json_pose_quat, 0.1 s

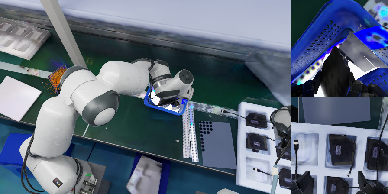R 374 -552 202, 1 0 -100, 100 6 1, 89. L 534 -19 64, 17 15 -97, -75 -62 -23, 57. Camera -25 -12 1076, 47 12 -88, 24 -97 0
{"right": {"position": [0.374, -0.552, 0.202], "rotation": [0.001, 0.685, 0.729, 0.003], "gripper": 0.089}, "left": {"position": [0.534, -0.019, 0.064], "rotation": [0.104, -0.899, 0.422, -0.048], "gripper": 0.057}}

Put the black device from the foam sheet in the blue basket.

{"left": {"position": [0.535, -0.020, 0.058], "rotation": [0.104, -0.899, 0.422, -0.049], "gripper": 0.017}}
